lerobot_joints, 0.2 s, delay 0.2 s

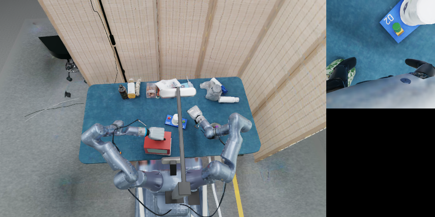R joints 72 -62 0 -113 -18 52 -54, 436 -180 137, -2 0 -100, 88 47 -2, 87, tips -6 76 140, -14 147 148, -20 78 90, -37 79 82, -54 81 72. L joints -69 -52 1 -101 136 46 -12, 279 86 175, -5 1 -100, -12 -99 0, 43, tips 1 91 129, 19 126 151, 19 79 82, 36 83 73, 54 83 67. Camera -119 46 1397, 46 -1 -89, -4 -100 -2
{"right_j1.pos": 72.0, "right_j2.pos": -62.3, "right_j3.pos": -0.1, "right_j4.pos": -112.5, "right_j5.pos": -17.9, "right_j6.pos": 51.7, "right_j7.pos": -54.5, "right_grip.pos": 83, "right_thumb_x.pos": -5.8, "right_thumb_y.pos": 76.0, "right_thumb_z.pos": 139.5, "right_index_x.pos": -14.5, "right_index_y.pos": 147.3, "right_index_z.pos": 148.0, "right_middle_x.pos": -19.5, "right_middle_y.pos": 77.9, "right_middle_z.pos": 90.4, "right_ring_x.pos": -37.4, "right_ring_y.pos": 79.4, "right_ring_z.pos": 82.4, "right_little_x.pos": -54.5, "right_little_y.pos": 81.2, "right_little_z.pos": 72.2, "left_j1.pos": -68.9, "left_j2.pos": -52.0, "left_j3.pos": 1.4, "left_j4.pos": -101.1, "left_j5.pos": 135.8, "left_j6.pos": 45.7, "left_j7.pos": -12.0, "left_grip.pos": 42, "left_thumb_x.pos": 1.2, "left_thumb_y.pos": 90.8, "left_thumb_z.pos": 128.7, "left_index_x.pos": 18.8, "left_index_y.pos": 125.6, "left_index_z.pos": 151.1, "left_middle_x.pos": 18.8, "left_middle_y.pos": 79.0, "left_middle_z.pos": 82.3, "left_ring_x.pos": 35.8, "left_ring_y.pos": 83.1, "left_ring_z.pos": 73.3, "left_little_x.pos": 54.3, "left_little_y.pos": 83.3, "left_little_z.pos": 67.1}

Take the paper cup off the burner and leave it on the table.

{"right_j1.pos": 81.2, "right_j2.pos": -65.2, "right_j3.pos": 0.6, "right_j4.pos": -101.8, "right_j5.pos": -8.4, "right_j6.pos": 40.9, "right_j7.pos": -54.6, "right_grip.pos": 80, "right_thumb_x.pos": -5.9, "right_thumb_y.pos": 75.7, "right_thumb_z.pos": 139.7, "right_index_x.pos": -14.5, "right_index_y.pos": 147.5, "right_index_z.pos": 148.0, "right_middle_x.pos": -19.5, "right_middle_y.pos": 77.9, "right_middle_z.pos": 90.4, "right_ring_x.pos": -37.4, "right_ring_y.pos": 79.4, "right_ring_z.pos": 82.4, "right_little_x.pos": -54.5, "right_little_y.pos": 81.2, "right_little_z.pos": 72.2, "left_j1.pos": -71.4, "left_j2.pos": -46.9, "left_j3.pos": 1.7, "left_j4.pos": -103.0, "left_j5.pos": 136.5, "left_j6.pos": 47.6, "left_j7.pos": -15.8, "left_grip.pos": 0, "left_thumb_x.pos": 1.2, "left_thumb_y.pos": 90.8, "left_thumb_z.pos": 128.7, "left_index_x.pos": 18.8, "left_index_y.pos": 125.5, "left_index_z.pos": 151.1, "left_middle_x.pos": 18.8, "left_middle_y.pos": 79.0, "left_middle_z.pos": 82.3, "left_ring_x.pos": 35.8, "left_ring_y.pos": 83.1, "left_ring_z.pos": 73.3, "left_little_x.pos": 54.3, "left_little_y.pos": 83.3, "left_little_z.pos": 67.1}
